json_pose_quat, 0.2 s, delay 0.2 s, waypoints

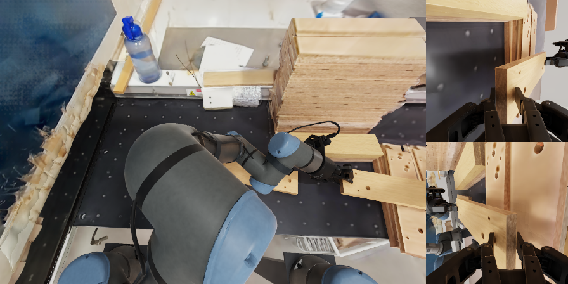R 250 -768 100, 14 84 -53, -8 -52 -85, 33. L 304 -424 98, -13 -83 -53, -9 -53 85, 31. Camera 78 4 742, 48 4 -87, 5 -100 -1
{"right": {"position": [0.250, -0.768, 0.100], "rotation": [0.485, -0.871, 0.069, -0.042], "gripper": 0.033}, "left": {"position": [0.304, -0.424, 0.098], "rotation": [0.481, 0.873, -0.071, -0.037], "gripper": 0.031}}

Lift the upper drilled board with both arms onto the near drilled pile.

{"right": {"position": [0.246, -0.794, 0.098], "rotation": [0.481, -0.873, 0.069, -0.040], "gripper": 0.000}, "left": {"position": [0.298, -0.452, 0.097], "rotation": [0.484, 0.872, -0.071, -0.037], "gripper": 0.000}}
